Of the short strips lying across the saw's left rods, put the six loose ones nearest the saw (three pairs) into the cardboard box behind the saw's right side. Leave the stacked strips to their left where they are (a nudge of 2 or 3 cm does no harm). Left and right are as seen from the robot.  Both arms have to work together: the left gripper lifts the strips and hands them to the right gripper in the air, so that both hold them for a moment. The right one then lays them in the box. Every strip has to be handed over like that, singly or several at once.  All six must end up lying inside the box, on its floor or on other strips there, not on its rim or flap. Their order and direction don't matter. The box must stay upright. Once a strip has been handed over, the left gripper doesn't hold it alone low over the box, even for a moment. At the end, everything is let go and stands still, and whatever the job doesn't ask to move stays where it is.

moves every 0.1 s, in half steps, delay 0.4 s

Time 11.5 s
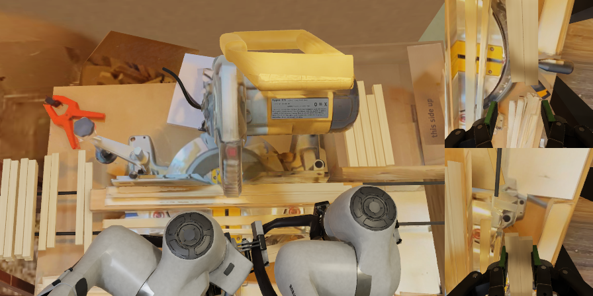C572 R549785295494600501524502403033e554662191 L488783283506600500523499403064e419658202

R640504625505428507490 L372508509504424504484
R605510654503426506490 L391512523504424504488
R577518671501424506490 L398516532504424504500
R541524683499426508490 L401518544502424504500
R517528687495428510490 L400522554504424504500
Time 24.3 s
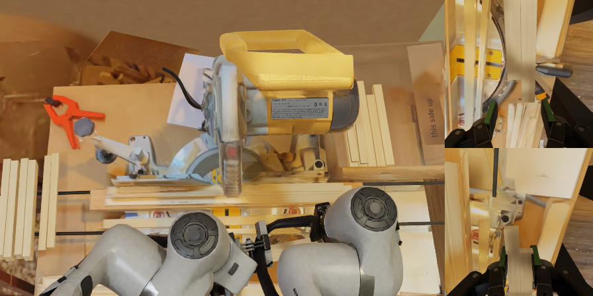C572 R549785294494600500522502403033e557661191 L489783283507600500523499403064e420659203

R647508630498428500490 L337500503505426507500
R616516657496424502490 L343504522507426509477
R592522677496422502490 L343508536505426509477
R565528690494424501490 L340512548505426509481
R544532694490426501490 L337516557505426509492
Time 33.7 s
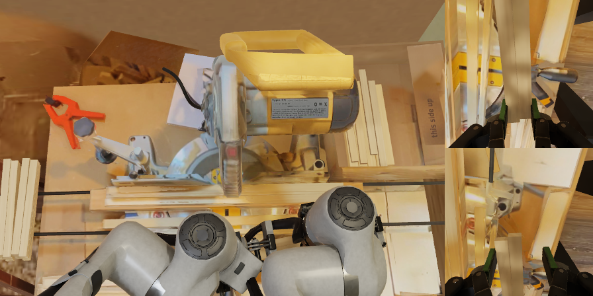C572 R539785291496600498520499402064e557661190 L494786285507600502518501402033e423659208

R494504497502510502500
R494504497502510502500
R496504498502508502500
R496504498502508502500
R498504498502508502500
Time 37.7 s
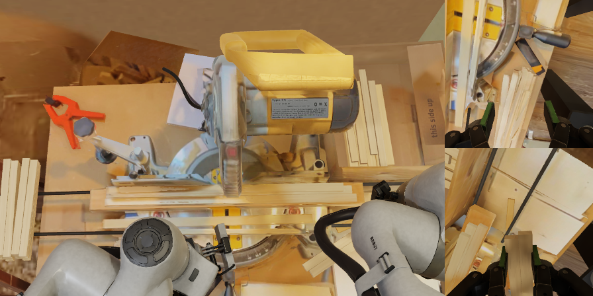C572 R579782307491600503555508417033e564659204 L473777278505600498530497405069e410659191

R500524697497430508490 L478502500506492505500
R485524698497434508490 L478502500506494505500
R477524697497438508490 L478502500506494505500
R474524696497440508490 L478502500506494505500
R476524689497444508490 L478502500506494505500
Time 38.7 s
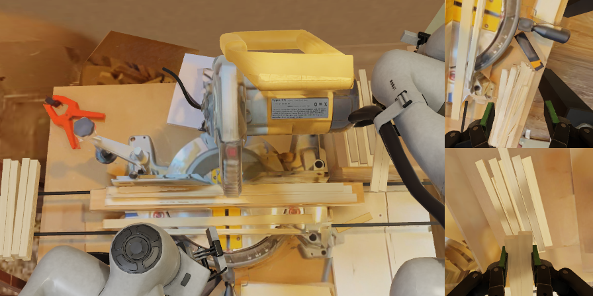C572 R584784369484599499597516482033e575675259 L470776276504600499532497405069e408659187

R513514550498480496490
R515510528498486496490
R517506514498490496490
R515504506496492496490
R516504502496492496490
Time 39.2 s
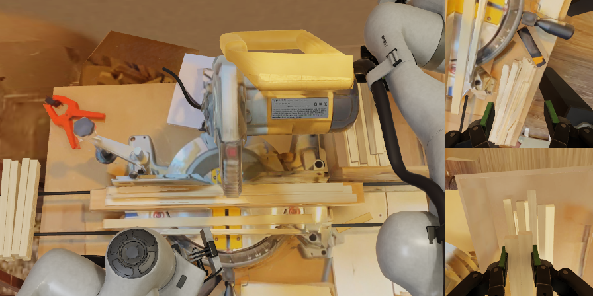C572 R580786390481598495598519501033e577692276 L468776276503600500534499406069e407660185

R514506499496492496490
R514508497498492496490
R514510497498492496490
R514510497498492496490
R514510497498492496490
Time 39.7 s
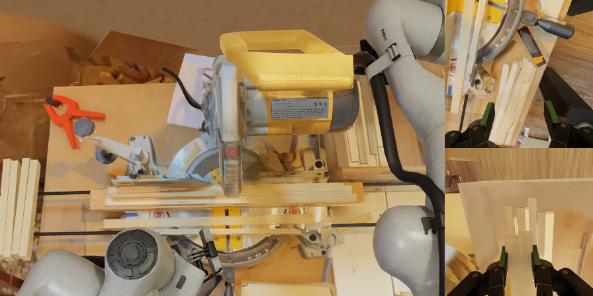C572 R580786393481598495598520502033e577697279 L468776276503600500535499406069e407660185

R514510497498492496490
R514510497498492496490
R514510497498492496490
R514508497498494496490
R510504499
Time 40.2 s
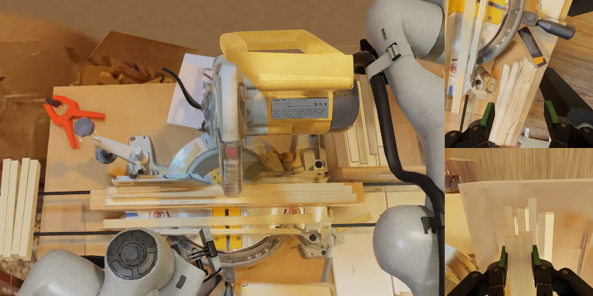C572 R580786393481598495598520502033e577697279 L468776276503600500535499406069e407660185

R508502499
R506498499
R504498498
R504498498
R504498498
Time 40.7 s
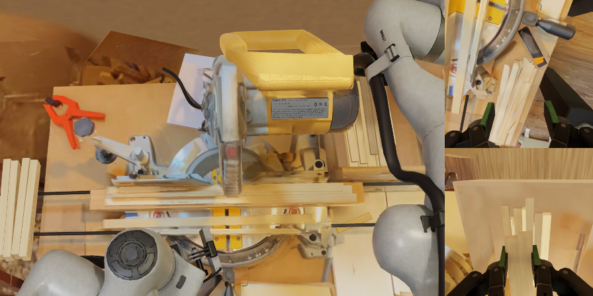C572 R581788393482598494598518505033e577697280 L468777276503600501535499406069e407660185

R504498498
R504500498
R504500498
R504500498
hold
R502524498
R500548498
R496580500
R494602501
R492606503
R487600505
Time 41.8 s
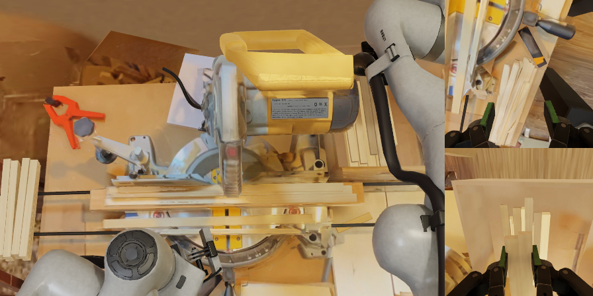C572 R582788392483598493598518506033e577698280 L468777276503600501535499406069e407660185

R487574505
R489552505
R491530505
R494516503
R494508503504500500514
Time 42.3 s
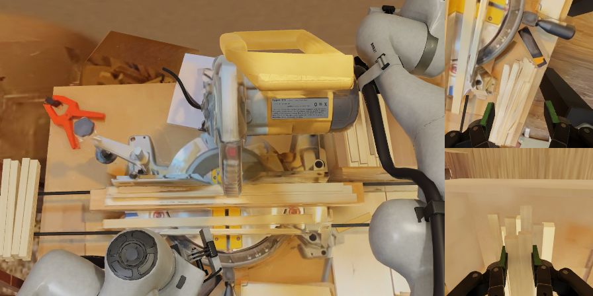C572 R581805392482598492598518505033e578704283 L468777276503600501535499406069e407660185

R494504503504500500512
R494504503504502500512
R494504503504502500507
R494478503
R494454503
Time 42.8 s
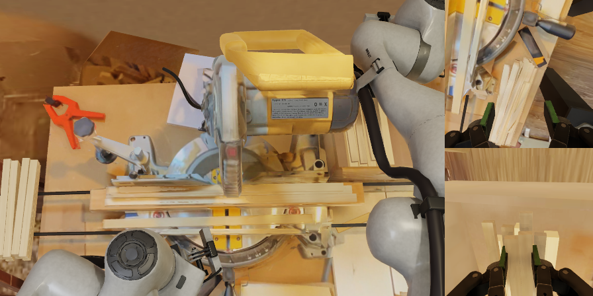C572 R581810392483598492598518506036e578707284 L468777276503600501535499406069e407660185

R501406488
R505366468
R521352430510504501500
R537358395518508502500
R546392364526510503524
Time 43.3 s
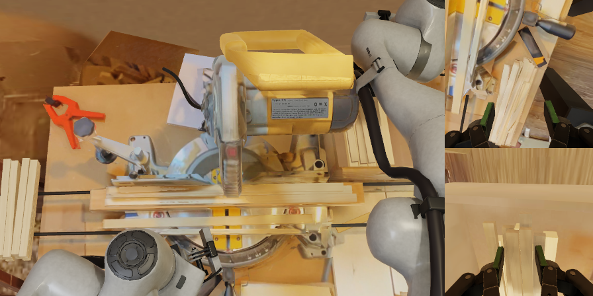C572 R581808393483598493598518506045e578705283 L468777276503600501535499406069e407660185

R548426346532512503524
R538456345530510503522
R526480346526510503512
R511492374520508502500
R504492404518506502500
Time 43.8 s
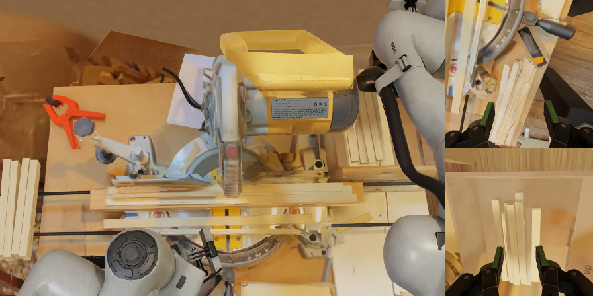C572 R588784387483598503598517506052e578688272 L468777276503600500535499406069e407660185

R497490435514506501500
R492492459510504501500
R491494473508504501500
R492494481508504501500
R492496485506504503500
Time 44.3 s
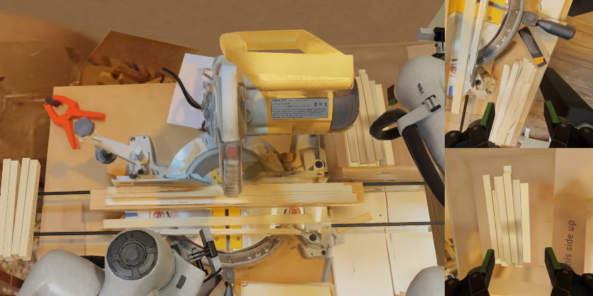C572 R595780369482597516598517505070e578671253 L468777276503600501535499406069e407660185

R492494485506504503500
R493494487506504503500
R493494487506504501500
R493494487506504501500
R493494487506504501500
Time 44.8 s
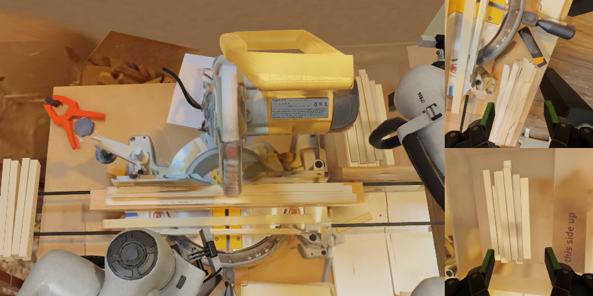C572 R595780367482597517598517505070e577669250 L468777276503600501535499406069e407660185

R493494487506504501500
R493494487506504501500
R492494485506502503500
R491496487
R495498491
R496500496
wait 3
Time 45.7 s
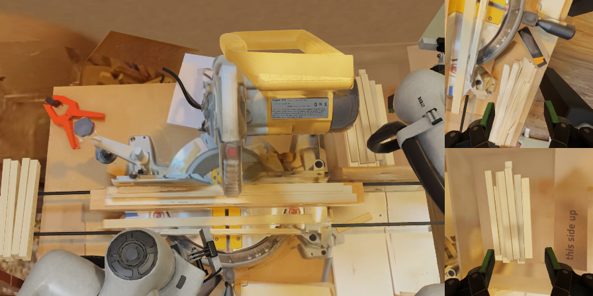C572 R594779365482596520598518504070e576668248 L468777276503600501535499406069e407660185

hold
hold
hold
hold
hold
hold
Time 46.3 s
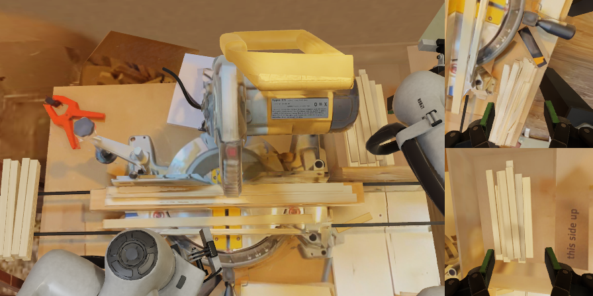C572 R594779365482596520598518504070e576667247 L468777276503600501535499406069e407660185

hold
hold
hold
hold
hold
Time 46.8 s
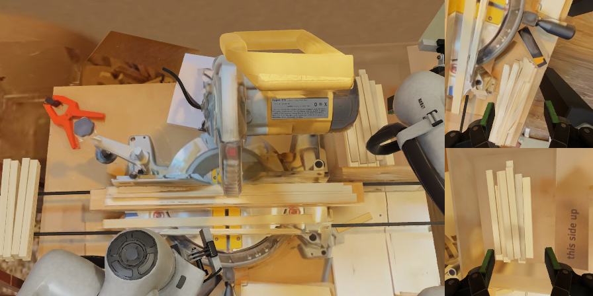C572 R594779365482596520598518504070e576667247 L468777276503600501535499406069e407660185

hold
hold
hold
hold
hold
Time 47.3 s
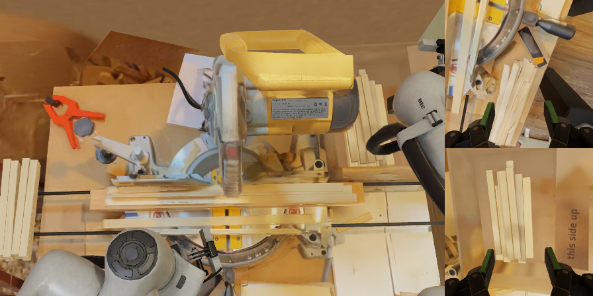C572 R594779365482596520598518504070e576667247 L468777276503600501535499406069e407660185

hold
hold
hold
hold
hold
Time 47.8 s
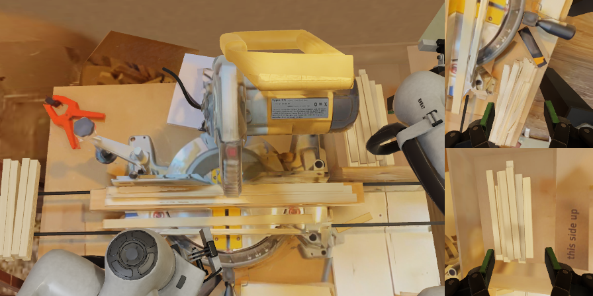C572 R594779365482596520598518504070e576667247 L468777276503600501535499406069e407660185

done
